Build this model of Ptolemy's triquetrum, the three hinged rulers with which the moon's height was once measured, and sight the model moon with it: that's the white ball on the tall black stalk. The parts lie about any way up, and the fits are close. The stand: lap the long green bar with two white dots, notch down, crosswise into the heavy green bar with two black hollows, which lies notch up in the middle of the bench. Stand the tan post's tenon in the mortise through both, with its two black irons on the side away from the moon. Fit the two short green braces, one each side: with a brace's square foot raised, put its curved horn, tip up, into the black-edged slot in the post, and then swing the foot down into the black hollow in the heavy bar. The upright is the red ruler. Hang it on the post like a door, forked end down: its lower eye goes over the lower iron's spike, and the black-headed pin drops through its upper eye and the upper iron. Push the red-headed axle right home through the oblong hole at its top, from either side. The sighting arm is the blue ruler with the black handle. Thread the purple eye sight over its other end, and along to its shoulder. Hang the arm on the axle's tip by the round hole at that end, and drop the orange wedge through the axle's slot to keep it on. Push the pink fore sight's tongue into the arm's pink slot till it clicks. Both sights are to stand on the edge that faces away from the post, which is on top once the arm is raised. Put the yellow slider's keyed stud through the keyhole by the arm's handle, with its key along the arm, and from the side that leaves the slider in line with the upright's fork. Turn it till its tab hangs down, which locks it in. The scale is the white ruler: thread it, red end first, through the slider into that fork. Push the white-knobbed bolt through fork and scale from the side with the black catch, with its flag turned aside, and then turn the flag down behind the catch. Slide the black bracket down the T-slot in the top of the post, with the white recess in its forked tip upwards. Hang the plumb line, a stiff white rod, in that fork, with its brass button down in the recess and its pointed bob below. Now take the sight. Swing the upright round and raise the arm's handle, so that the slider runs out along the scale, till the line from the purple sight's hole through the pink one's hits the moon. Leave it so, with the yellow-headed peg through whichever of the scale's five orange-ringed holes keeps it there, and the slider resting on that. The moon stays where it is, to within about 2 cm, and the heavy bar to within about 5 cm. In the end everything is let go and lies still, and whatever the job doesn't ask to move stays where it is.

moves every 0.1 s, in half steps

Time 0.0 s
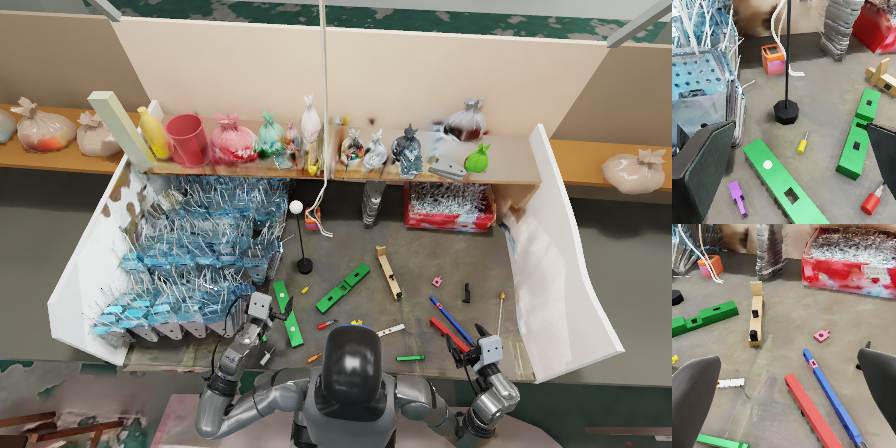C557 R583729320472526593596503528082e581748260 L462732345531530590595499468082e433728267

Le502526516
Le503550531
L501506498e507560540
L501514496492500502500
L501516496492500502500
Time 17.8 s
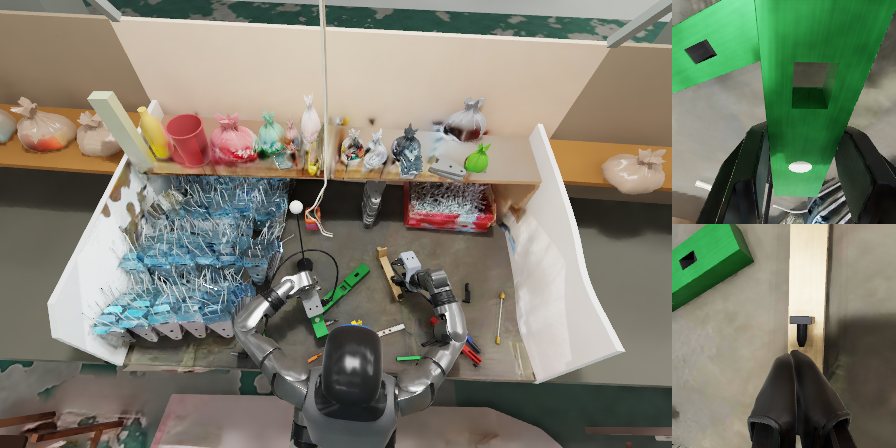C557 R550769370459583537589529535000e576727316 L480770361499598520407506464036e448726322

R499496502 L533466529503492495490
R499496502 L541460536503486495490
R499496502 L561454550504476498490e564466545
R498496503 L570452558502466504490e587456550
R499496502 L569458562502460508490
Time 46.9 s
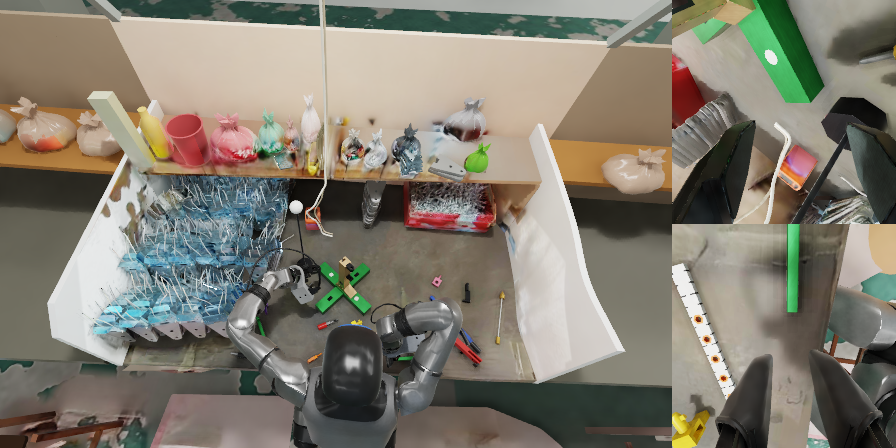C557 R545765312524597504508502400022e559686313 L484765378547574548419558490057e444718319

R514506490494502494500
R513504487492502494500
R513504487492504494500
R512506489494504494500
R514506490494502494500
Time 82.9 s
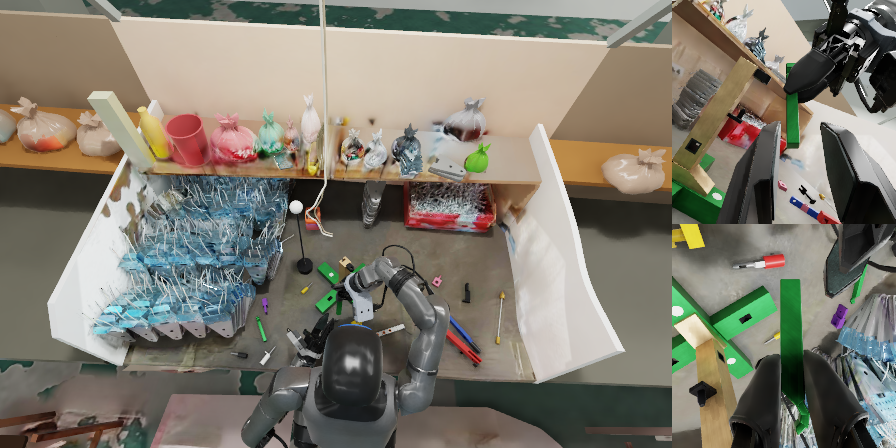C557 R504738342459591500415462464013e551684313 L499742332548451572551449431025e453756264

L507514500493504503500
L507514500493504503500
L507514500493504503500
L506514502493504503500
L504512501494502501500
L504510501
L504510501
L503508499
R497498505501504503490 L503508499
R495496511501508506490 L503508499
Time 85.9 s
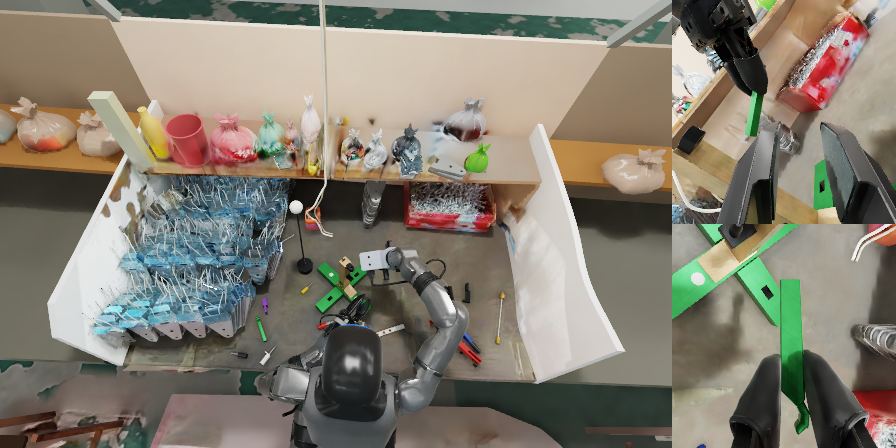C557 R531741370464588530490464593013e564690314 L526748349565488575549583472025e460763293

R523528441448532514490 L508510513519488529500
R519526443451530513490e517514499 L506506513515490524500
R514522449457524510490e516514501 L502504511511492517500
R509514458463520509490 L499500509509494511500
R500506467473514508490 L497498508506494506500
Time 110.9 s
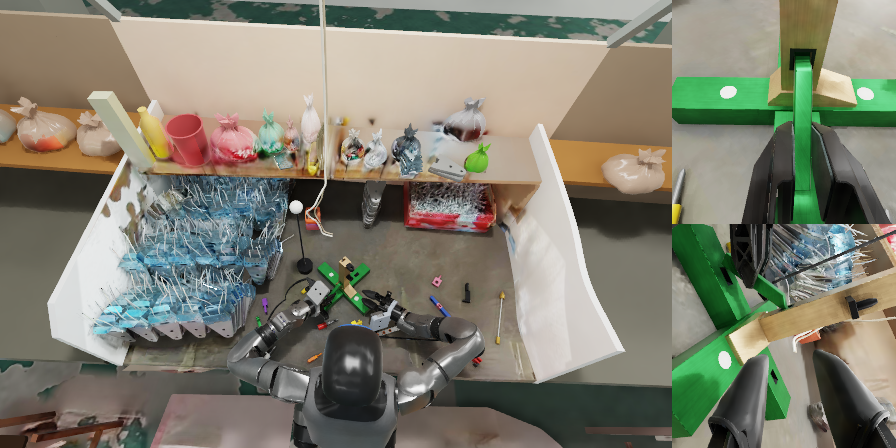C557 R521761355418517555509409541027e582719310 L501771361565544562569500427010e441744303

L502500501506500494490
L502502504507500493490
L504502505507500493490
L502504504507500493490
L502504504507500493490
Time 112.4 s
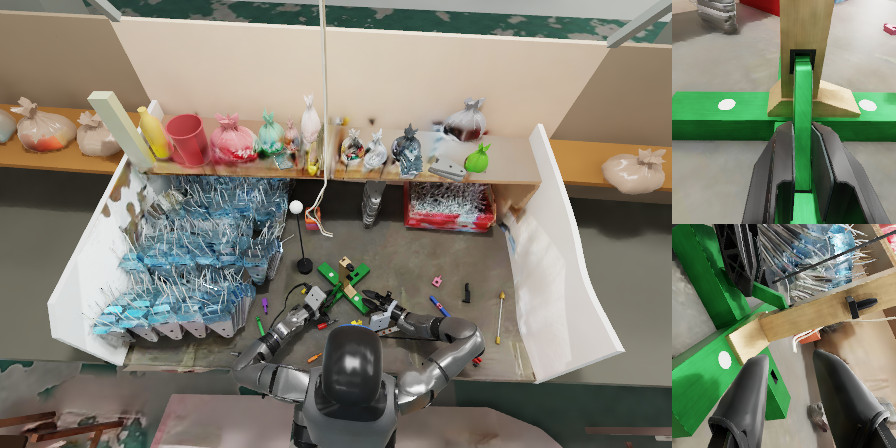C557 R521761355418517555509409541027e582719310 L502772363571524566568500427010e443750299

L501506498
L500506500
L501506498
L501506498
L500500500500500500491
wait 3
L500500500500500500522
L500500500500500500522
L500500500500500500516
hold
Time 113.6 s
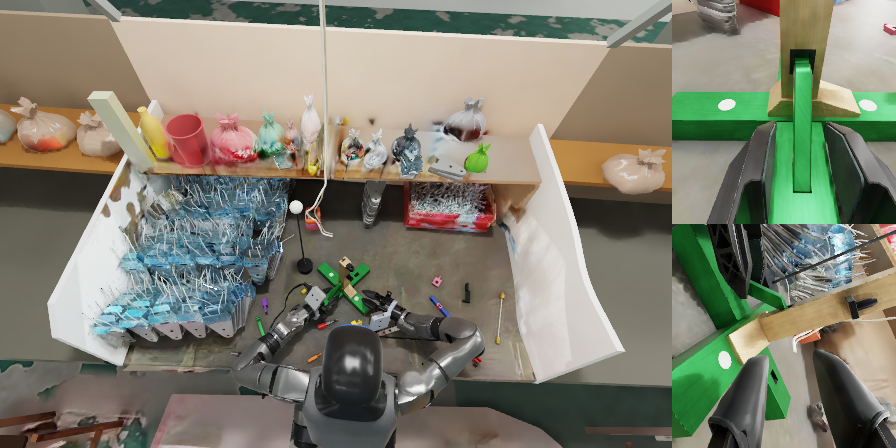C557 R521761355418517555509409541027e582719310 L502772363571524566568501427030e443750299

hold
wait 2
L492498494
L484496487
L469486470
L461476457
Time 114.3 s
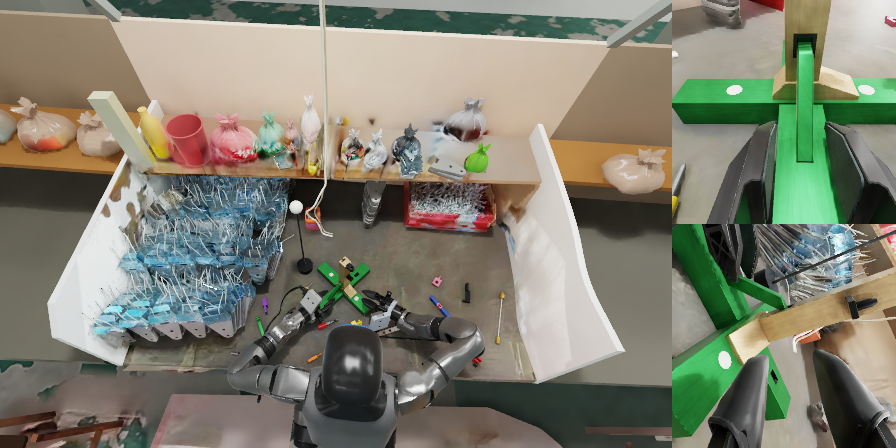C557 R521761355418517555509409541027e582719310 L498773359570526567569502427030e440747295

L450474448501492496491
L444472446499484494491
L433480441497466493495
L425484439496452495500
L423488442494442494500
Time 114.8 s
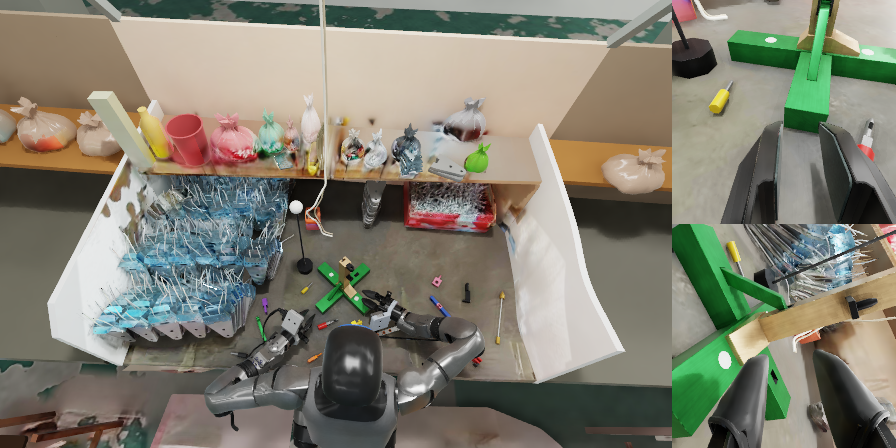C557 R521761355418517555509409541027e582719310 L482772344552531579584497446022e433736280

L425488446495438497500
L427494447494436498500
L427498444491434499500
L426500441488436499500
L428502438486438500500
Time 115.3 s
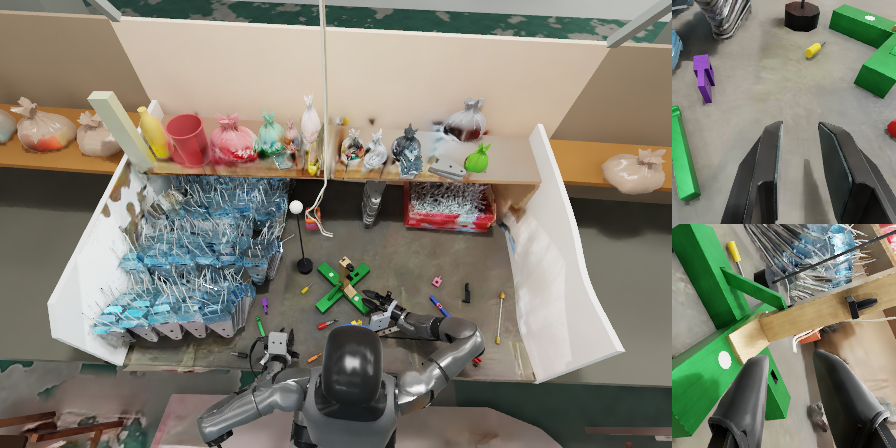C557 R521761355418517555509409541027e582719310 L464772331507538592600495494022e434729265

L439504440483442501500
L447504443481446500500
L459506449481456500500
L467508452479462498500
L479510460482470498500
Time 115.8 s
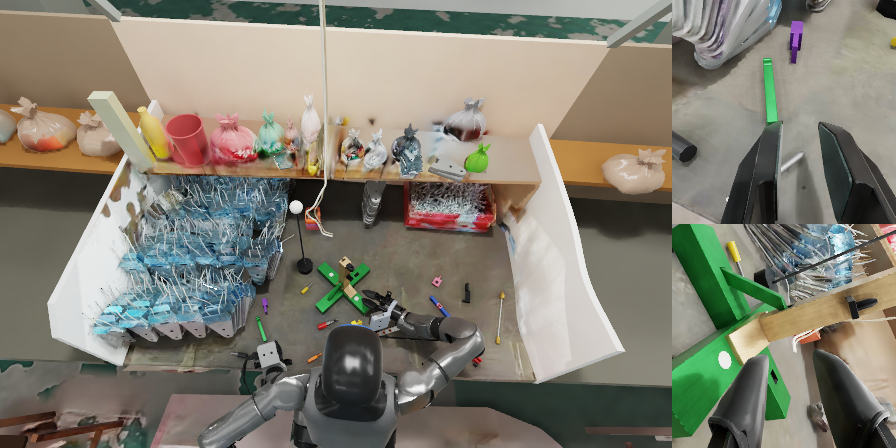C557 R521761355418517555509409541027e582719310 L453772321474547584595497531022e437726258

L485512464482476498500
L493512471485484497500e497494505
L496512473485488497500e493492510
L500510481489492495500
L503510485492494494500
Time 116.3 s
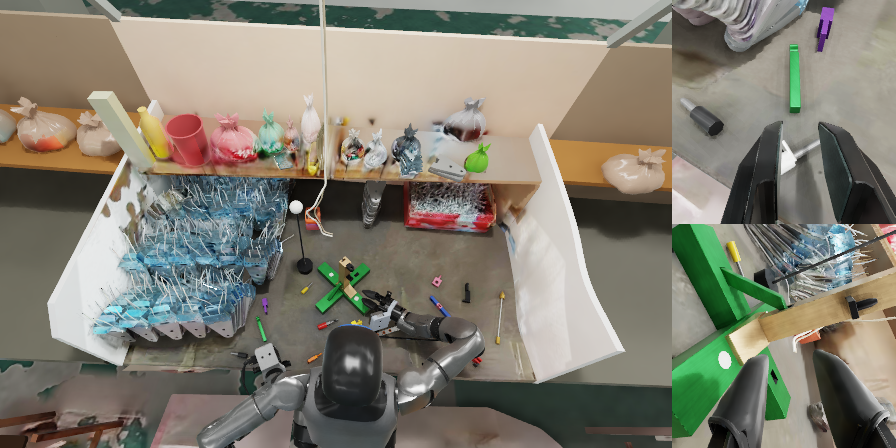C557 R521761355418517555509409541027e582719310 L451773318466552578591500540022e436726258

L503508488493498496500
L503508488494500498500
L503508488494500498500
L503508488494500498500
L503508488
L503508488
L503508488494500498500
L503508488494500498500
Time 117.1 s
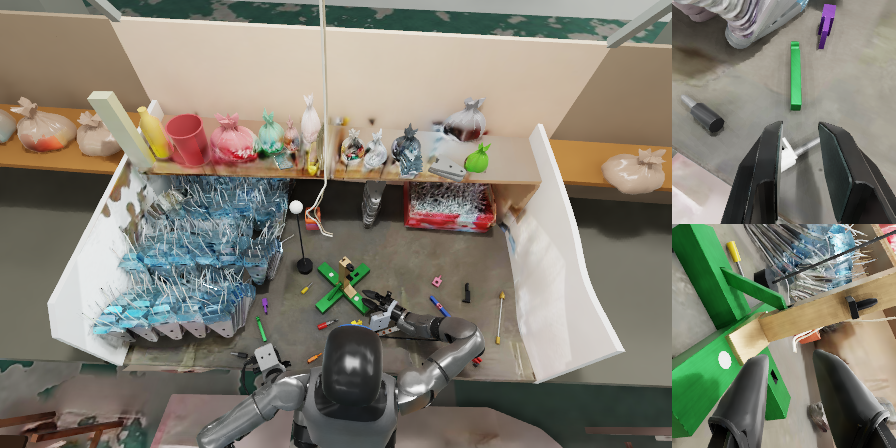C557 R521761355418517555509409541027e582719310 L451773317465553577591499541022e436726258

L503506492
L502504494
L501502496
hold
hold
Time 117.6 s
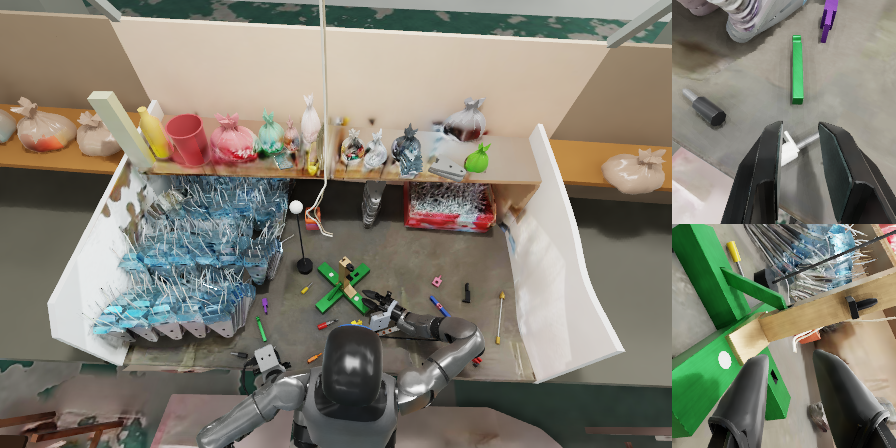C557 R521761355418517555509409541027e582719310 L451774316465554577591500541022e436726258

hold
L497508508
L493514517
L483528532
L477536542
L475540546
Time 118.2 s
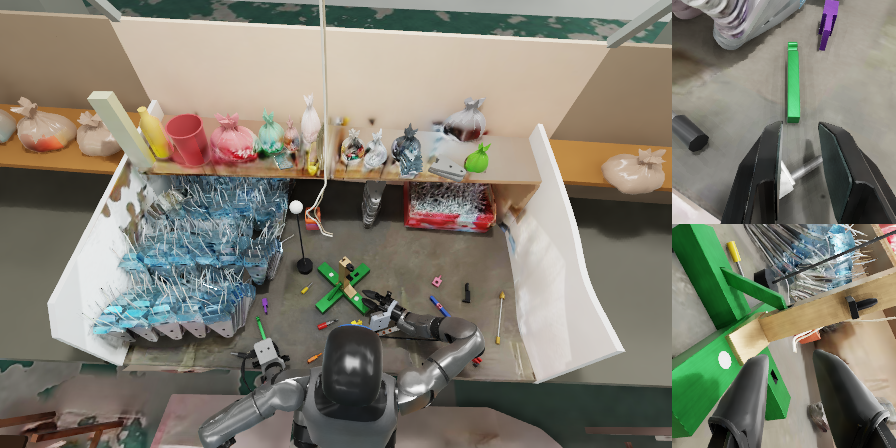C557 R521761355418517555509409541027e582719310 L449777323466553578591499541022e435730262

L475540541
L478530529
L482522519
L489512509499498502478
L493504507500498500478
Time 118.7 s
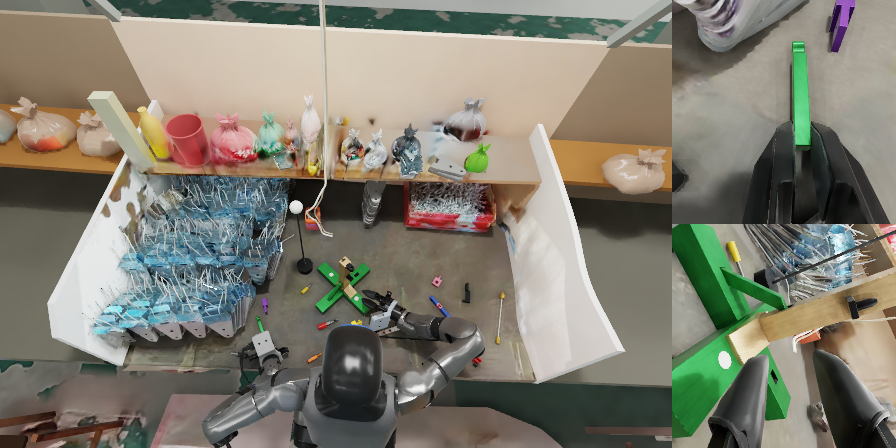C557 R521761355418517555509409541027e582719310 L446782328466554577591499541010e435734266

L496502502500498500490
L496502502500498500491
L496500502500500500491
L496502502
L496500502
L496500502
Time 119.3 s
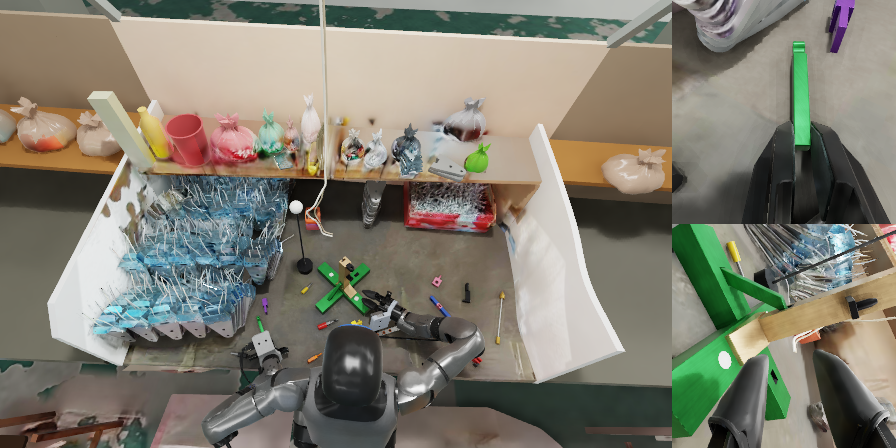C557 R521761355418517555509409541027e582719310 L446782328466554577591499541010e435734266

L496500502
L496500502
L496500502
hold
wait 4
L497490501
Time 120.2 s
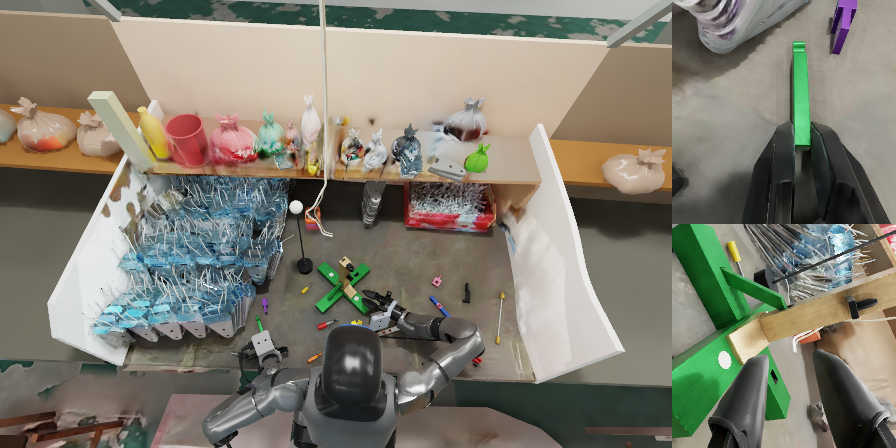C557 R521761355418517555509409541027e582719310 L445782329466554577591499541010e435734266

L497478501502498501490
L504456505504504501490
L511440509506510502490
L527448518511526502490
L540460526515540503490
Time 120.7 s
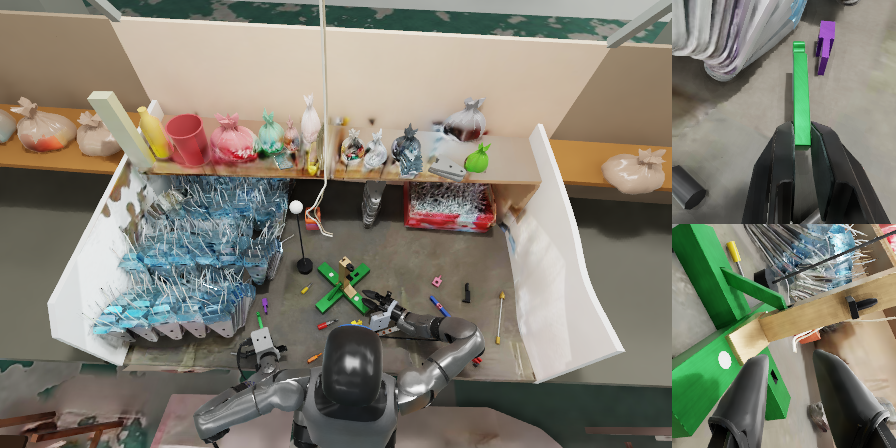C557 R521761355418517555509409541027e582719310 L447775330472553580595502532010e432726268

L558476529518556505490
L568484524520566506490
R499500497502496497506 L574494518519570508490
R497500493503492495506 L578498513516572508490
R496498485509480487500 L578500509515572510490
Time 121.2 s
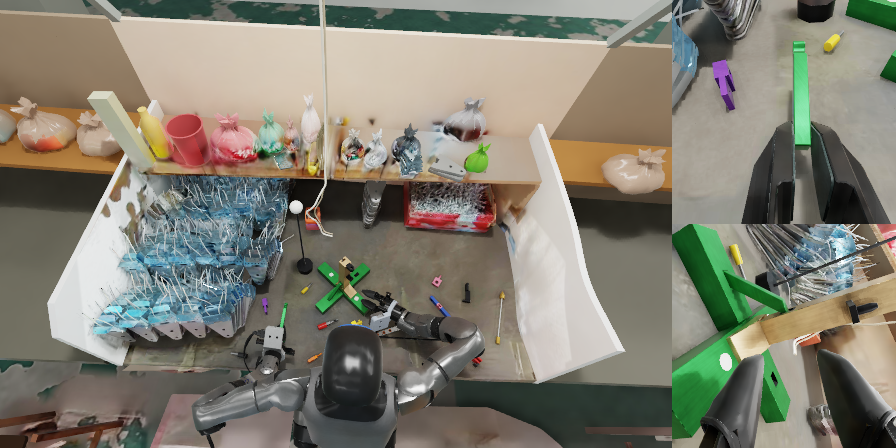C557 R521761354417517553506409540033e582719310 L462773335514542589598505482010e431724272

R497498479510472481500 L576500505513572509490
R495500468516460472500 L574500501513572509490
R493502460519452467500 L572500497513572509490
R493502452521446464500 L569500493512572510490
R496504452521442464500 L567502489512572510490
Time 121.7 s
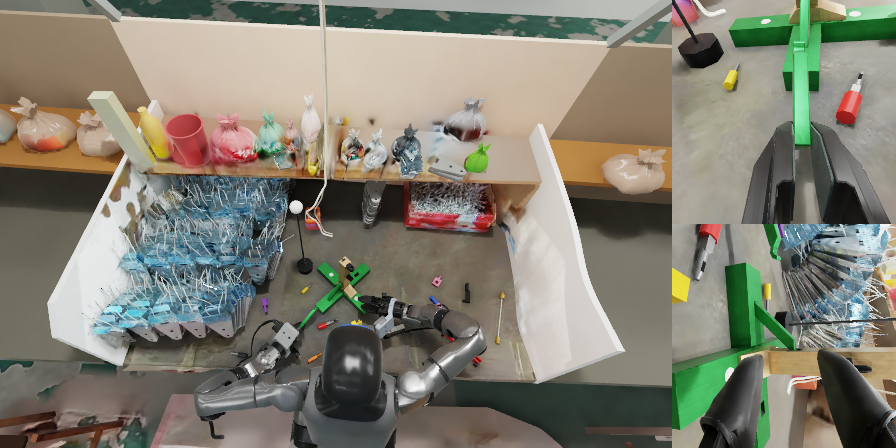C557 R519759347408530526476406523033e582714310 L479772336558536572573516433010e430726279

R497504450521442464500 L562500486513570513490
R498506453521442461500e492484504 L559500484513570513490
R498504453521442461500e491484506 L557500480512570515490
R497498457524442463500 L554500480512570515490
R499496458526442464500 L551500477513568516490
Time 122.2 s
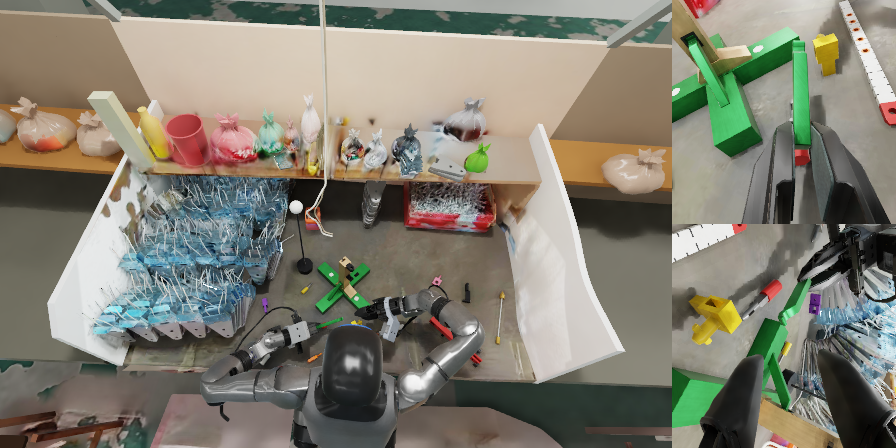C557 R518760336416554493447416489033e579709312 L492771334586537536526529408010e431730287

R502498458523442465500 L550498475514568519490
R502500458523442465500 L548496472514568519491
R503500459523442465500 L545496472513568520491
R504500462521446468500 L542496473513564520491
R506498466520448470500 L538496475513558520491
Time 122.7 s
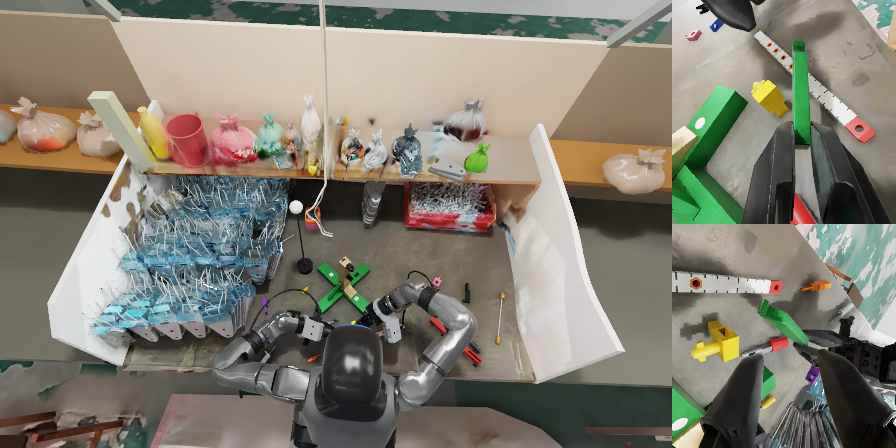C557 R518759327438574473441434454033e573703315 L503769329589546498477539411010e434736297

R506498473517456475500 L532498478512550518491
R505498477514462478500e478490512 L527496482512544515491
R504498483511470483500e485496509 L520496487511534512491
R502498487512476486500 L518496491509528511491
R502498494508484491500 L513496494507520507491
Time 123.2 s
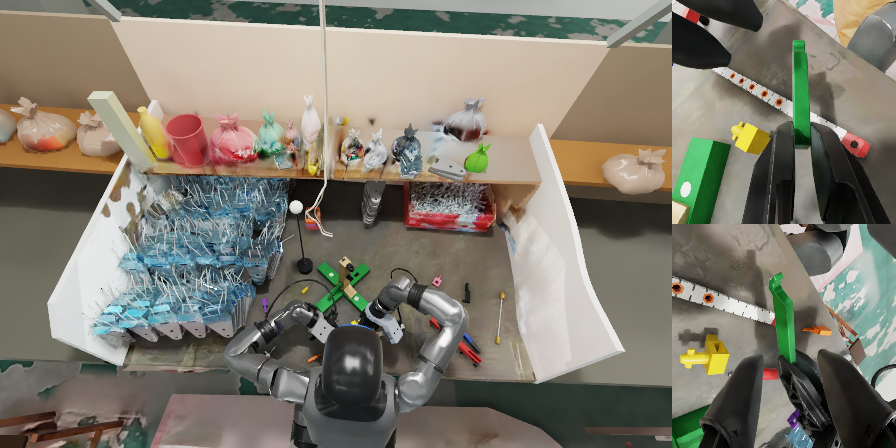C557 R519759322461585466449449431033e568700318 L509768324577557473445541428010e440739306

R499498497506488494500 L510494499505514503491
R500498500504494498500 L505494503504506501491
R499496502 L504492505
R498496503 L504492505
R498496503 L504492505
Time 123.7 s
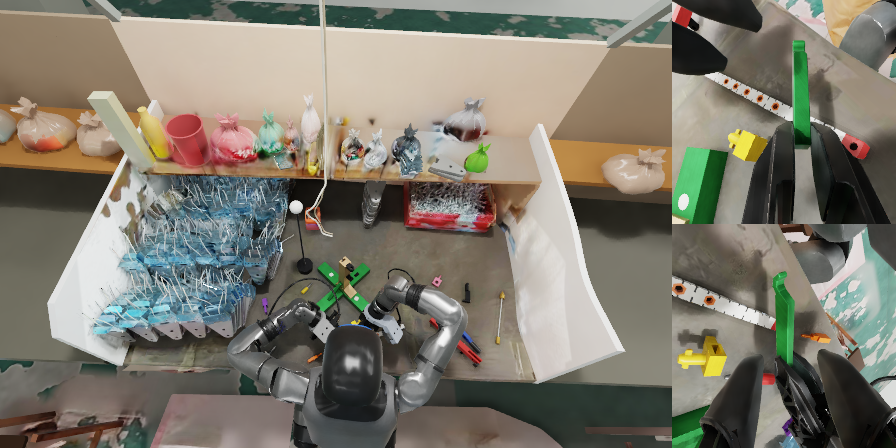C557 R519759321464587466451451428033e567699318 L510769324575559470441540430010e441740308

R499498504 L504492505
R498498503 L504492505
R498496503 L504492505
R498496503 L504490505
R498496503 L504490505
R498496503 L504490505
R498496503 L504490505
R498498503 L504490505
R498496503 L504492505
R498496503 L503494502
R498498503 L502496501
R498496503 L502496501
R498496503
R498496503
R498496503
R498498503
R494504501
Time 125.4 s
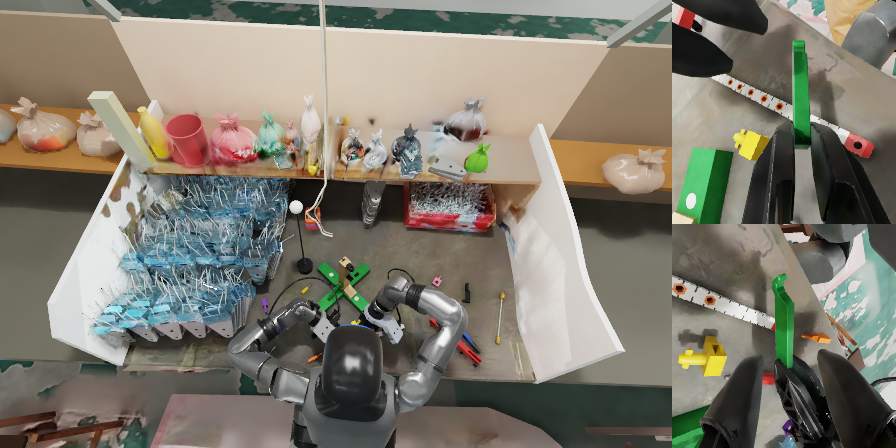C557 R519759321464587466451451428033e567700318 L510768324576559471441542431010e441740308

R493512500
R486528493498502499500
R483540486
R483542486
R484538487
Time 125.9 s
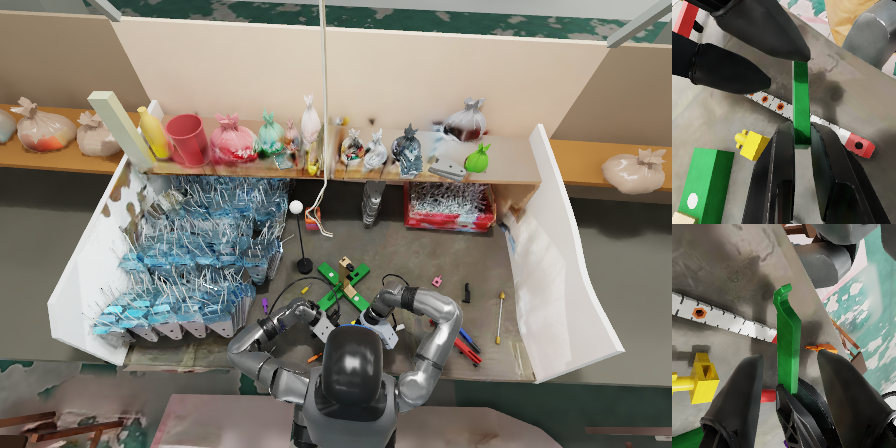C557 R516766319465587466451451428033e566703320 L510768324576559471441542431010e441740308

R487526491
R492518494
R497508498499504502467
R498504499499504502467
R500502500500502500482
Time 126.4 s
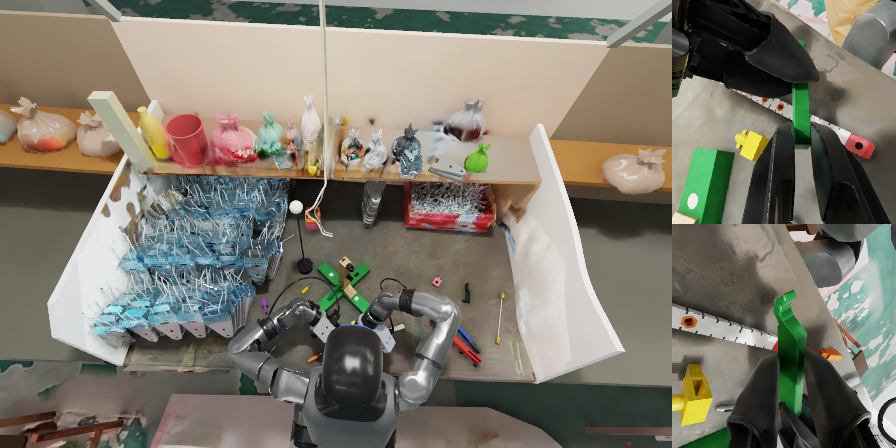C557 R515769318463587466450451428014e565705321 L510768324576559471441542431010e441740308

R500500500498502499486
R500500500498502499486
R500500500498502499486
hold
hold
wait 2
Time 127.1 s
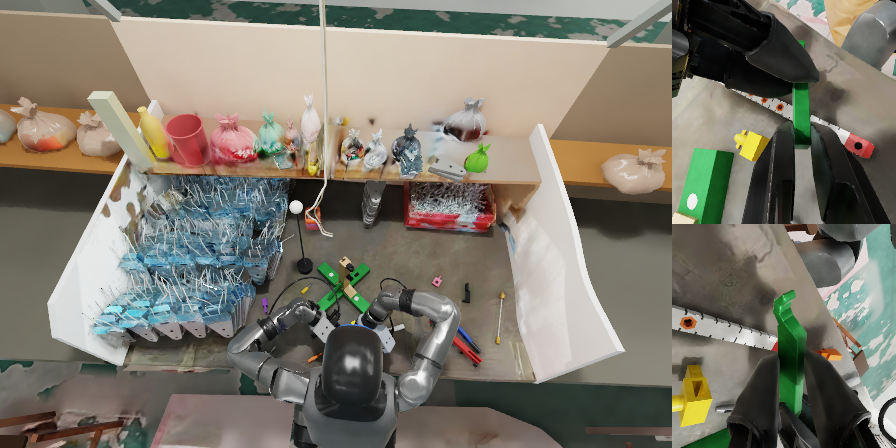C557 R515769318463587466450451429014e565705321 L510768324576559471441542431010e441740308

L500500500500500500516
L500500500500500500516
L500502500500500500512
hold
hold
